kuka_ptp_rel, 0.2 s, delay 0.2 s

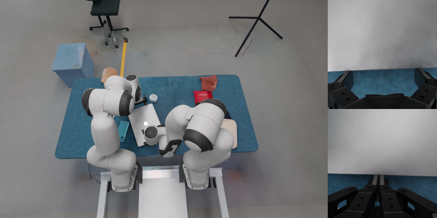R joints 15 2 41 -167 -36 171 27, 161 51 43, 11 2 -99, 34 -94 1, 1. L joints -11 20 2 -136 -9 149 113, 470 161 33, -12 -5 -99, -34 94 -1, 85. Camera -189 -10 1253, 46 -2 -89, -3 -100 1

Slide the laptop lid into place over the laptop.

R: PTP_REL {A1 -2.98, A2 0.60, A3 -1.11, A4 0.14, A5 0.84, A6 1.19, A7 -11.92}
R: GRIP(0.0)
L: PTP_REL {A1 1.01, A2 0.33, A3 1.33, A4 0.56, A5 -1.86, A6 -0.19, A7 -2.50}
